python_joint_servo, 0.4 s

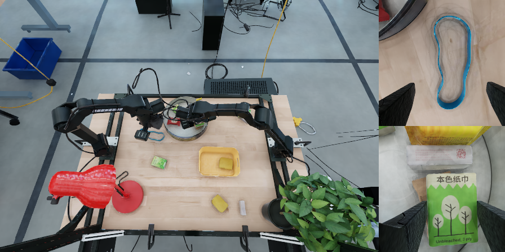R joints -15 134 109 -61 22 57, 181 -32 50, 37 -4 -93, 27 -95 15, 48. L joints 27 91 59 -59 0 40, 114 229 90, 0 1 -100, -97 25 1, 68. Camera -244 8 910, 41 1 -91, 0 -100 -1
right.servo_j([-0.258, 2.345, 1.899, -1.071, 0.380, 0.996])
right.gripper.move(0.048)
left.servo_j([0.464, 1.580, 1.030, -1.025, 0.006, 0.705])
left.gripper.move(0.068)

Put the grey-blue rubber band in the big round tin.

right.servo_j([-0.264, 2.317, 1.904, -1.101, 0.379, 0.989])
right.gripper.move(0.058)
left.servo_j([0.463, 1.583, 0.981, -0.978, 0.006, 0.700])
